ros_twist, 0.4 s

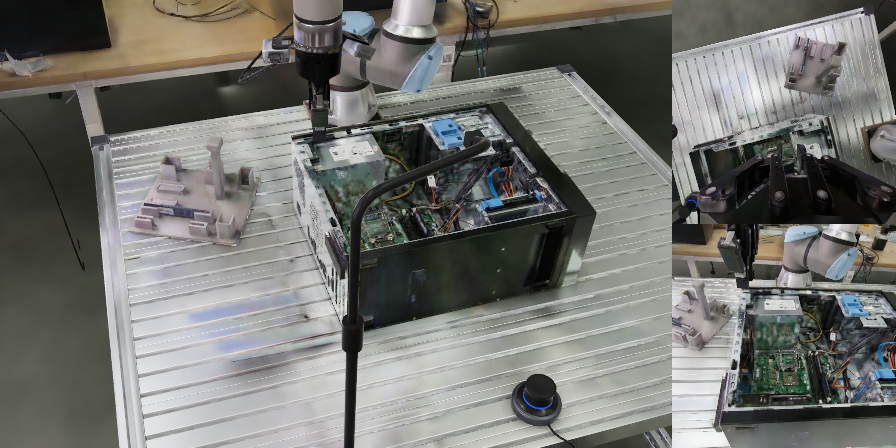R 388 -164 264, 0 0 -100, -97 23 0, 27. Camera 1456 -438 1030, -72 21 -67, 27 96 1

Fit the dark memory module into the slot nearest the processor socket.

twist: {linear: {x: -0.121, y: -0.229, z: 0.000}, angular: {x: 0.00, y: 0.00, z: -0.19}}
gripper: {position: 0.026}
